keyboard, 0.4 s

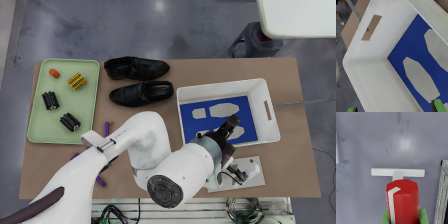R 778 743 244, -5 100 -1, 11 0 -99, 29. L 191 623 96, 58 68 45, -37 71 -60, 70. Camera 847, 0 97 23, 100 0 0

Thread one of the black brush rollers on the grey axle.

R> a7 s1 x29 L> a38 r1 s11 k4 j5
